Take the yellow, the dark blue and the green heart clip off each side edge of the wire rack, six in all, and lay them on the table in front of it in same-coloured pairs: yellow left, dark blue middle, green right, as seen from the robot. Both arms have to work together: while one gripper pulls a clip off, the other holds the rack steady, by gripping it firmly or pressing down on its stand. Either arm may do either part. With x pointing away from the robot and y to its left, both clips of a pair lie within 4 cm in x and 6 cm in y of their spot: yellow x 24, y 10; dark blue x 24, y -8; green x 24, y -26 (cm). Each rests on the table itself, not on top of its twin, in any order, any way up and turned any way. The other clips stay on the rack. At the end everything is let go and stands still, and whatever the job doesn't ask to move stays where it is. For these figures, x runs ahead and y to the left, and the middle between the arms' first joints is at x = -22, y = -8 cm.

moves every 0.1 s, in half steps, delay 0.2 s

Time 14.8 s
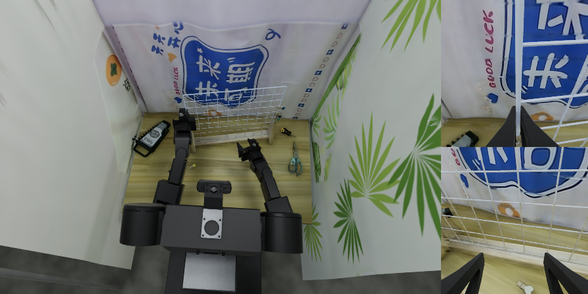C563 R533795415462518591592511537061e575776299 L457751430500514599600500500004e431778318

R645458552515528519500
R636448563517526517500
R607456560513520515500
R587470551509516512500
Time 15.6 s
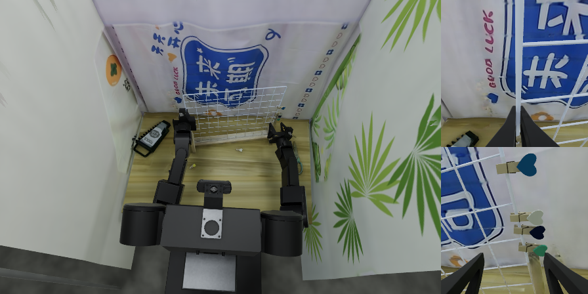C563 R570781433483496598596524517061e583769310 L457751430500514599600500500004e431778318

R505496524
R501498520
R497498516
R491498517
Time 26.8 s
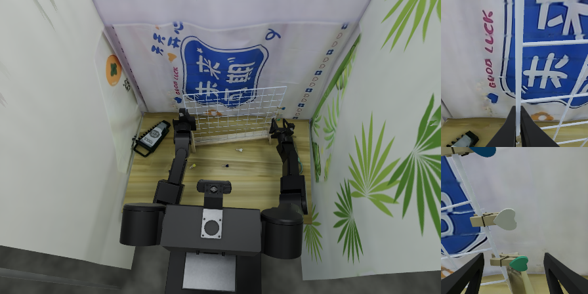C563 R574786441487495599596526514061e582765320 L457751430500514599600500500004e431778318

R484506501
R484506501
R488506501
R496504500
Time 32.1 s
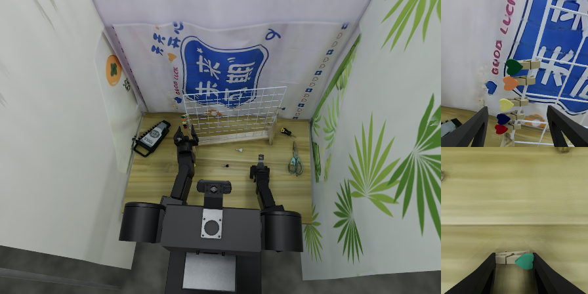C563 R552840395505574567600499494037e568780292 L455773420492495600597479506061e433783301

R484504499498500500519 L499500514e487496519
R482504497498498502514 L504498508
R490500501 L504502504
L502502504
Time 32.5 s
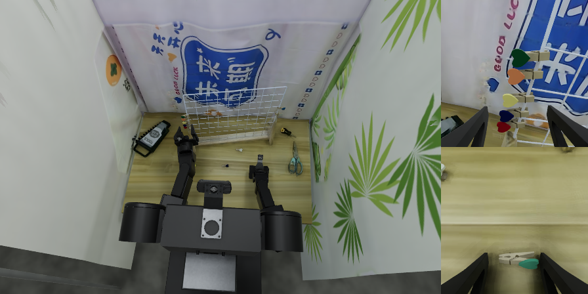C563 R550841395504574567600500494053e567780292 L455774422491495600597477508061e433783303

L502502504
L502502504
L502500504
hold
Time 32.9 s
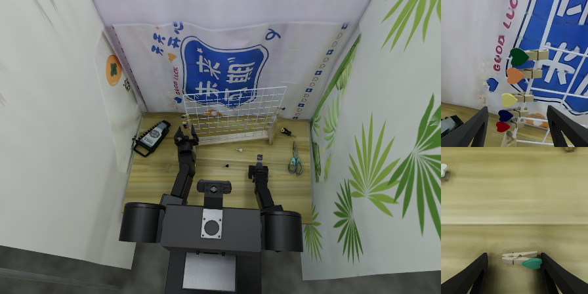C563 R550841395504574567600500494053e567780292 L455774422492496600597478507061e433783303

hold
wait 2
R502472502502500500500
R502446504504500500500
R509390520518500499500
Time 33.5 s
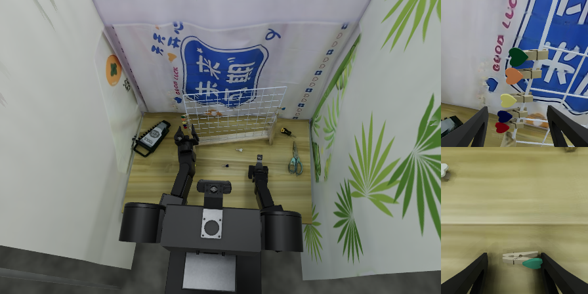C563 R549841394504576565600500494053e568780292 L455774423492496600597478507061e433783303

R523360525524500497500
R539346526530502494509
R546344530534504496508
R546344534536504496505
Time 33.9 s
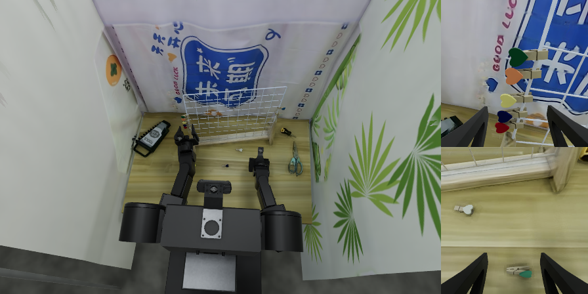C563 R550816401504566575600500495057e570779291 L455774423492496600597478507061e433783303

R546344540538504496500
R551340549538506496500
R553330561542506496500
R552334567542504496500
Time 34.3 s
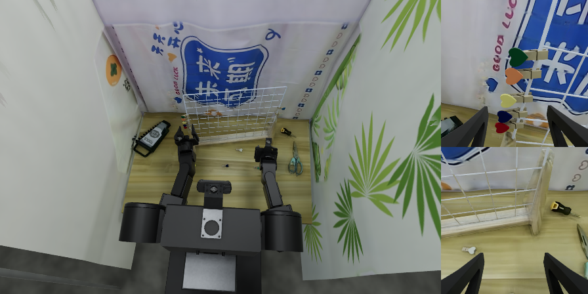C563 R557790408506548587600500493061e575777293 L455774423492496600597478507061e433783303

R552352563538504496500
R547382558532504498500e507484552
R543406554524504499500e503484550
R537444546514506501500
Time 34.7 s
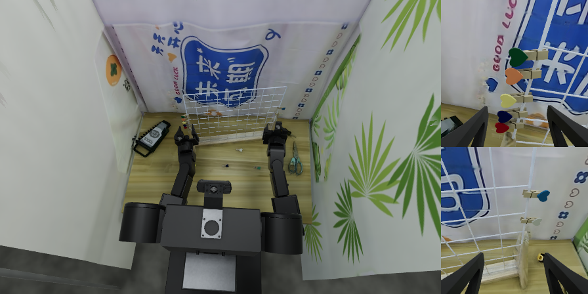C563 R564760421508523597600499492061e578774303 L455774423492496600597478507061e433783303

R526468541510504499500
R520488531504504502500
R517498523
R511500515
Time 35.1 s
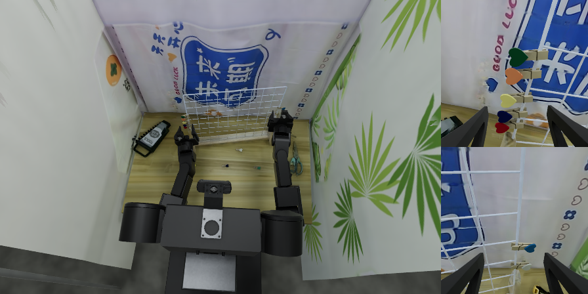C563 R568752429510515598599498490061e579771310 L455774423492496600597478507061e433783303

R509500510
R506500504
R506500502
R506498502
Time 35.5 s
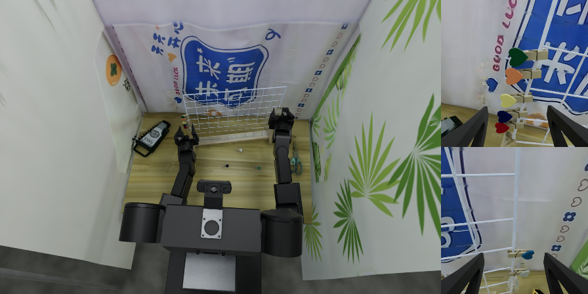C563 R569752431511515598599498489061e579770313 L455774423492496600597478507061e433783303

R506498502
R506498502
R506498500
R504498500
hold
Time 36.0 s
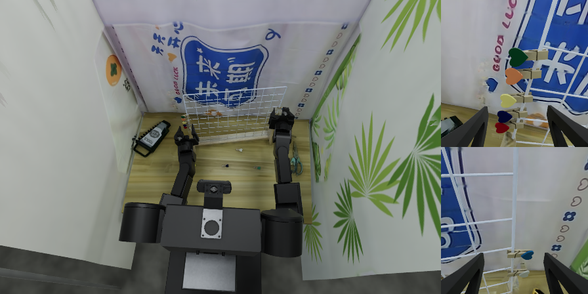C563 R570752431511515598599499489061e579770313 L455774423492496600597478507061e433783303

hold
hold
R501500510502500500487 L500500504
R501500522502500500487 L499500510
R502504534500500500479 L497498518502500498500
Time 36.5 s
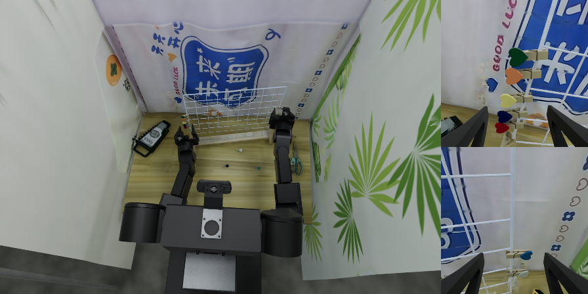C563 R570751432511514598599500489056e578770314 L455774423492496600597478507061e433782304

R502504540498500500487 L497498520
R500508536498500500481 L493500518
R498508532498498498489 L493502516498500500500e485494519
R493514522496498498487 L493502512e483494515
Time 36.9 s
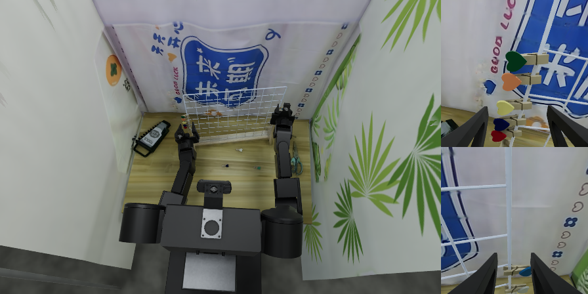C563 R572750439512513598599500488028e578768318 L456774426492495600597477506061e432782307

R493512514498500498493 L496500508
R490508505498498498482
R490508501498498498486 L504502500
R498504498
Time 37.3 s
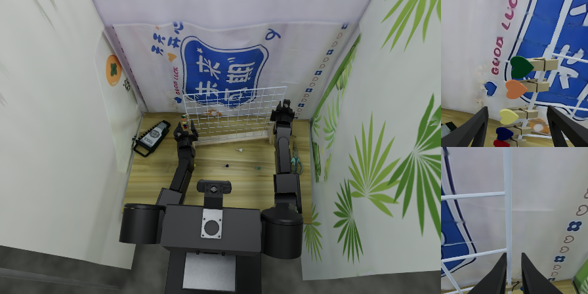C563 R571751442511513599599500489004e577767321 L455774428492495600597477506061e431781309

R498504498
R498504498
R498504498
R496504498
R496504498
R496504498
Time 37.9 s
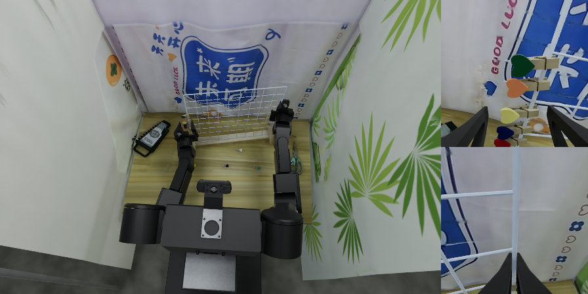C563 R571751442511513598599500489004e577767321 L455774428492495600597477506061e431781309

R498504498
R496504498
hold
L502500500500500500485
L504500500502500500485
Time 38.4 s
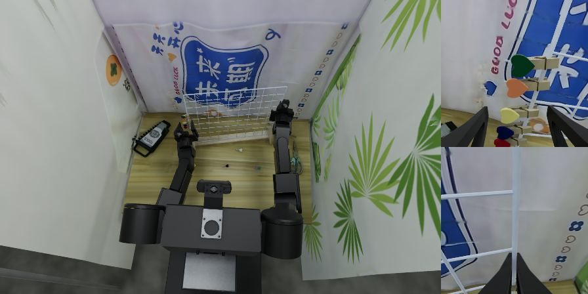C563 R571751442512513598599500488004e577767321 L455774428492495600597477506061e431781309

L502500500500502500474
L502504500498502500483
L498502500500500500491
L500502500500500500492
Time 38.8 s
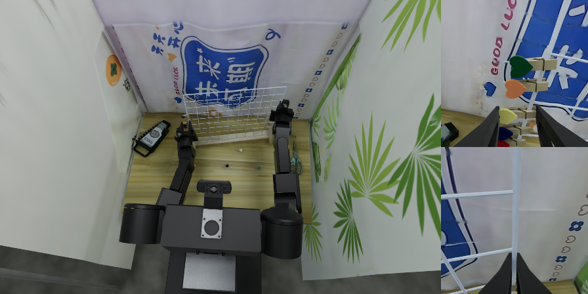C563 R571751442512513598599500488004e577767321 L455774428493495600597477506037e431781309

L492504496500500500492
L484504495
L474504493
L464504492
L457510486
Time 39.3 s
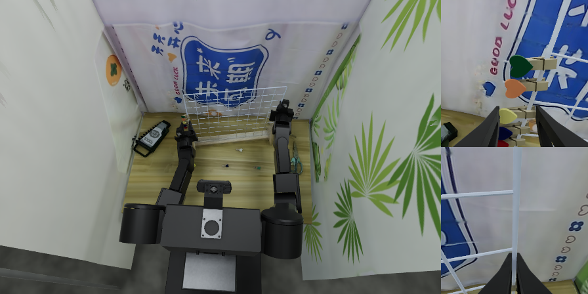C563 R570751442512513598599500488004e577767321 L455774428494494600597476504037e430781309

L451512485
R506500500 L451512487
R506498500 L457510488
R506498500 L475506491
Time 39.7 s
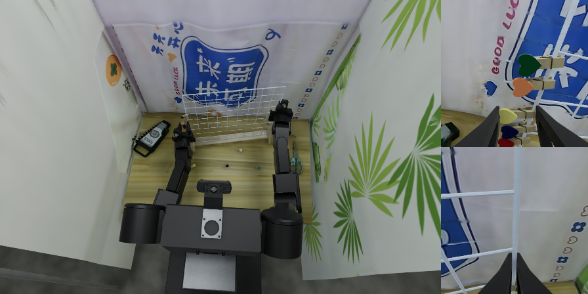C563 R569751442511513599599500489004e577767322 L450775427494495600597477504037e427781308

R506498500 L484502493
R506500500 L484500493
R506500500 L484500493
R504498500 L484500493
L484502493
L488504497
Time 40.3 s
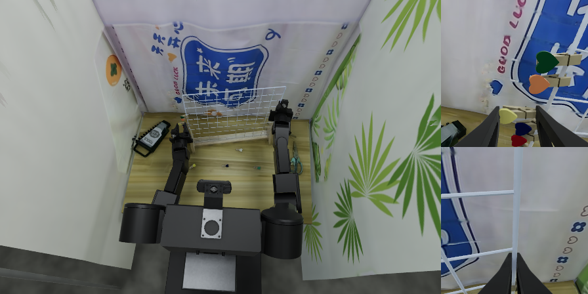C563 R569751442511513599599500489004e577767322 L448775426494495600597477505037e425781307

L494500498
hold
hold
hold
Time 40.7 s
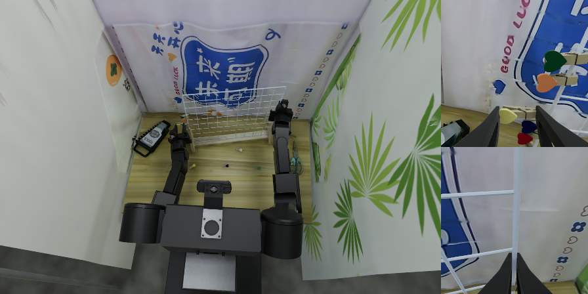C563 R569751442511513599599500489004e577767322 L447776426493495600597477506037e425781305

hold
L500510466494500500490
L500518432490502503490
L503554410474508507490
L505580410459512512490
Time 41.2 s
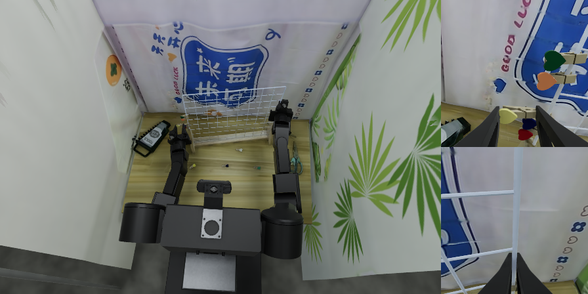C563 R569751442511513599599500489004e577767322 L446777420493498600597477506037e423781301

L508598429449516515490
L515614447443518515490
L512628467441518517490
L509642475441516517490
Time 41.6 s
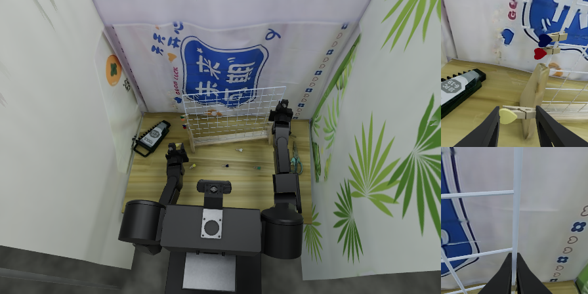C563 R569751442511513599599500489004e577767322 L445798405501536593599488504037e417781290

L503644488449514515490
L504622502461512512490
L502600506470508510490
L504588504478506507490
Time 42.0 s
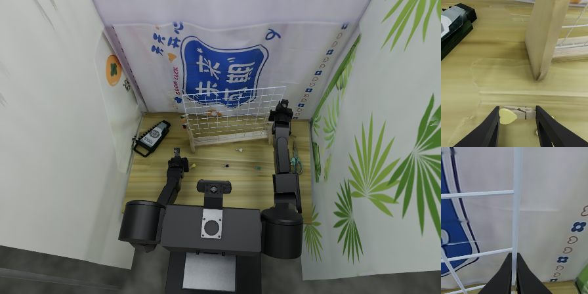C563 R569751442510513599599500489004e577767322 L446824400504567574600497498037e413780294

L504566502486504505490
L508550502492502502490
L512528503e517504511
L516518505
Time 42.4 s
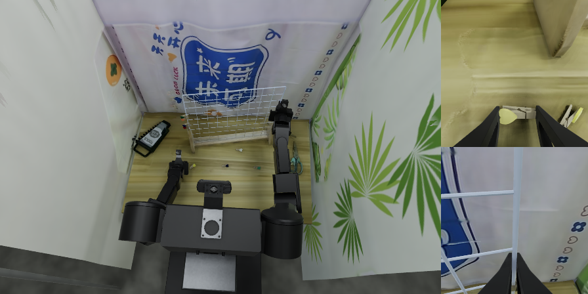C563 R569751442510513599599500489004e577767322 L443838399502574567600501496037e414779299

L518506507
L508504508
L508504508498500500519
L506504508498500500519
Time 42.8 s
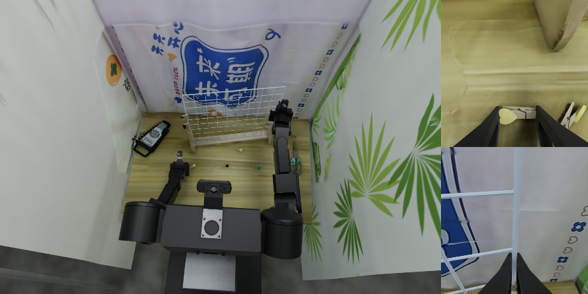C563 R569751442510513599599500489004e577767322 L445839399504574567600500495037e415780299

L507502510500500500514
L509500510
L508498508
L506500504
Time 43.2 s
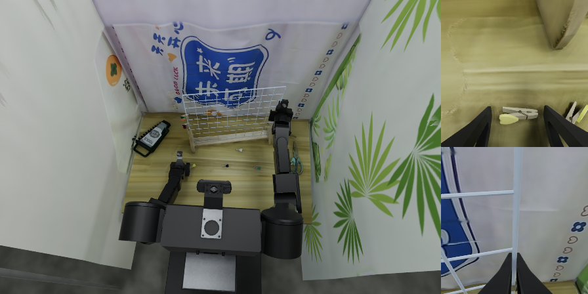C563 R569751442510513599599500489004e577767322 L445840399503575566600500495054e415780300

hold
hold
hold
L504468504504500500500
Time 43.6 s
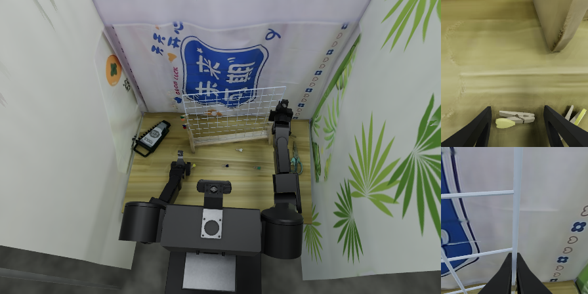C563 R569751442510513599599500489004e577767322 L446840400503575566600500495054e415780300

L504438506508498498500
L515388517528496490500
L515362521543492488500
L519358521553488485507
L527360527559486481507
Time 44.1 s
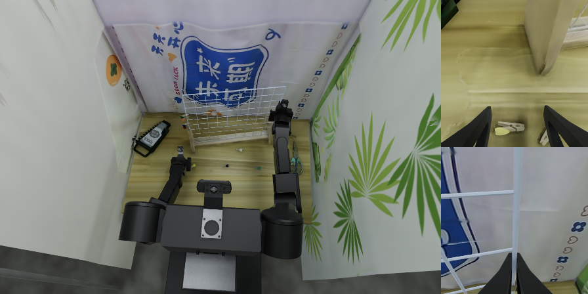C563 R569751442510513599599500489004e577767322 L447823404503563577600497498054e417780298

L534368532559486479505
L528380533559484481500
L518404535551486483500
L516418539543488484500
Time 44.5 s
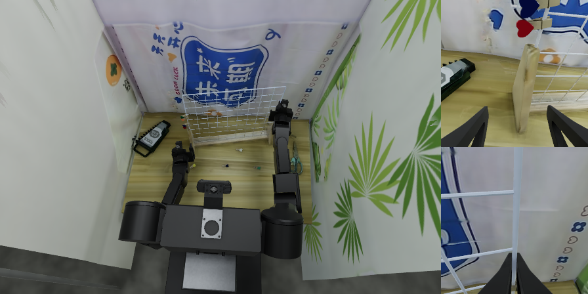C563 R569751442510513599599500489004e577767322 L453796412500523597599484504061e423782296

L506438544531490488500
L504464540522494491500
L500490530510496495500
L495502526502496498500
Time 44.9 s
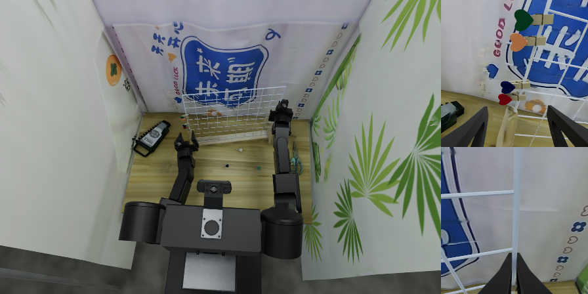C563 R569751442510513599599500489004e577767322 L456780420494496600597474505061e431783300

L495500522
L495502518
L495502516
L495504514
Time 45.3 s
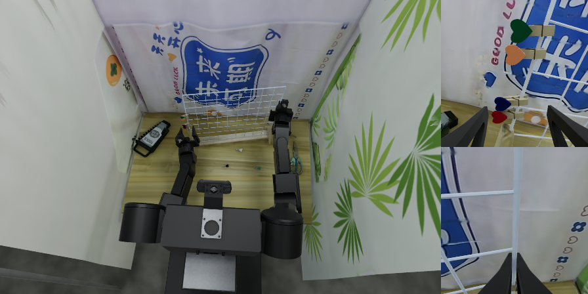C563 R569751442510513599599500489004e577767322 L456780425493495600596474506061e432782305

L495502512e487494517
L495502510e485494517
L502500508
L500502506
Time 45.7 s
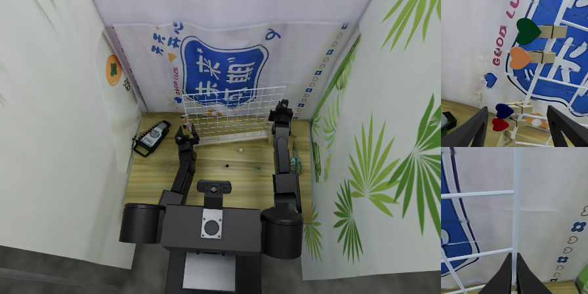C563 R569751442510513599599500489004e577767322 L455780427492495600596472507061e432782307

L500504502
hold
hold
hold
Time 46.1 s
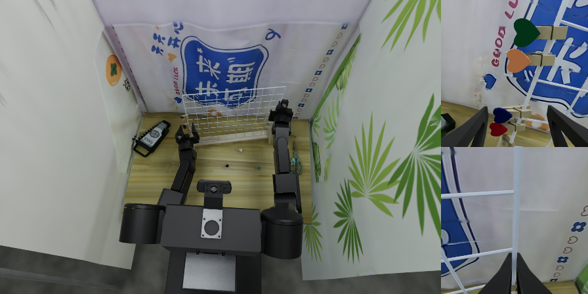C563 R569751442510513599599500489004e577767322 L455780428492495600596472507061e432781309

hold
hold
hold
L494502500500500500484
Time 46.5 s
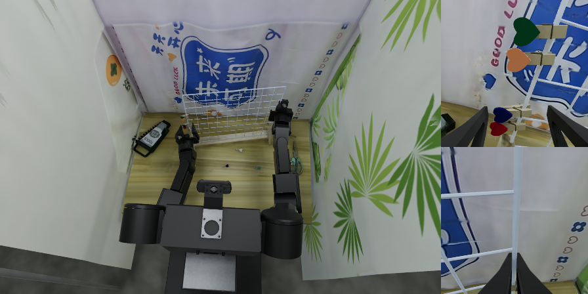C563 R569751442510513599599500489004e577767322 L455780428492495600596473506061e431781309

L488504501500500500484
L490502501500500500474
L494502500500500500484
L496500500500500500492
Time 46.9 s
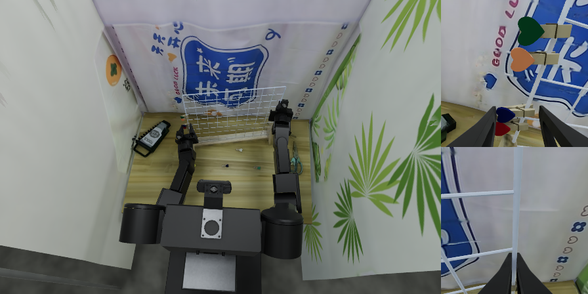C563 R569751442510513599599500489004e577767322 L454780428492495600596473506037e430781309

L494500500500500500492
L488500497500500500492
L480500495
L469502492
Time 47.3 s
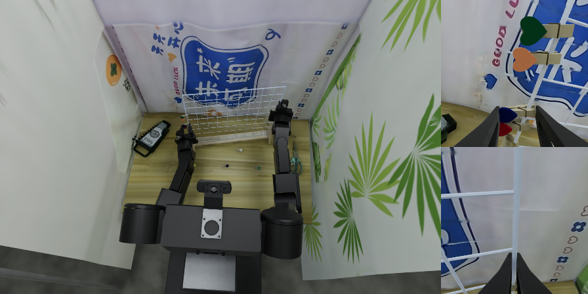C563 R569751442510513599599500489004e577767322 L454780428493495600596473505037e429781309

L463504488
L453506487
L447510485
L461510484
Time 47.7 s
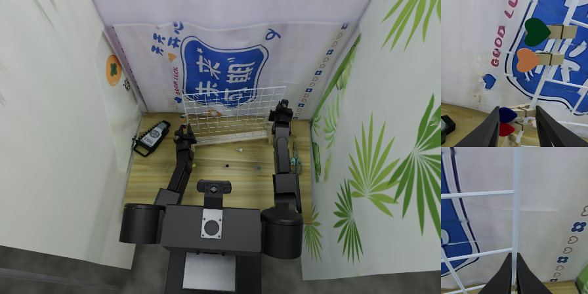C563 R569751442510513599599500490004e577767322 L451781428495495600596473504037e427781308

L475506485
L485500489
L486500493
L488500493
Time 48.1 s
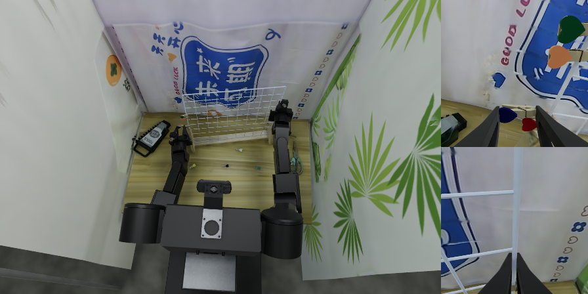C563 R569751442510513599599500490004e577767322 L447782427494496600596474505037e424781307

L488500493
L488500493
L488500493
L492502492
L496500496
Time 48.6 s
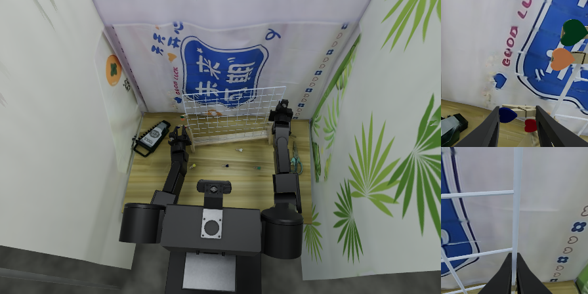C563 R569751442510513599599500490004e577767322 L446782426493495600596474505037e424781306

L500498498
hold
hold
hold
